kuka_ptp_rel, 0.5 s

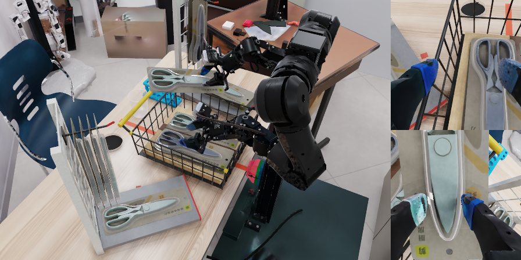R joints 5 29 -19 124 13 10 -68, 313 -105 236, 70 21 -68, 56 -75 34, 36. L joints 26 1 24 111 13 32 23, 271 103 177, 88 17 -43, 16 -98 -6, 62. Camera -96 742 965, 32 -62 -72, -89 -46 0

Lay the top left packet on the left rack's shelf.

R: PTP_REL {A1 -2.74, A2 16.15, A3 12.86, A4 6.09, A5 12.99, A6 15.62, A7 11.16}
R: GRIP(13.9)
L: PTP_REL {A1 -1.82, A2 0.64, A3 2.55, A4 -2.20, A5 -0.90, A6 -0.52, A7 4.68}
L: GRIP(61.8)
